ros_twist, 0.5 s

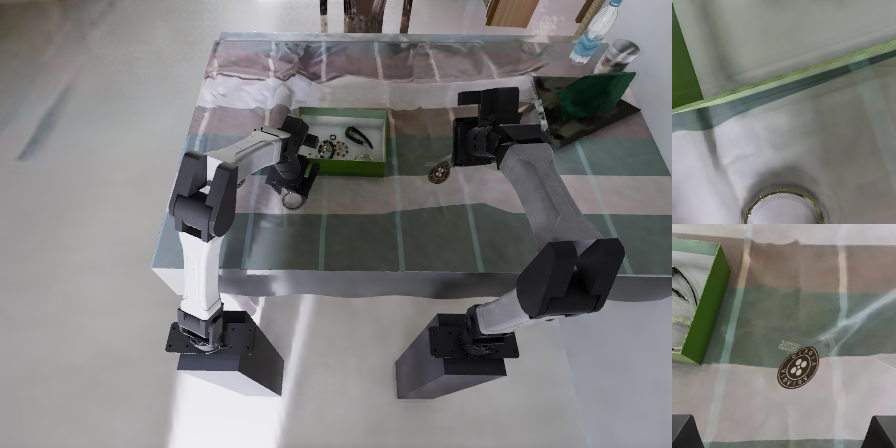R 375 -274 210, 67 7 -74, 10 -99 0, 30. L 390 144 28, 26 -9 -96, -35 -94 0, 74. Camera -181 8 886, 49 1 -87, 2 -100 0

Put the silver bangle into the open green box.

right_twist: {linear: {x: 0.000, y: 0.000, z: 0.000}, angular: {x: 0.00, y: 0.00, z: 0.00}}
right_gripper: {position: 0.031}
left_twist: {linear: {x: 0.001, y: 0.000, z: -0.001}, angular: {x: 0.01, y: 0.00, z: 0.00}}
left_gripper: {position: 0.074}
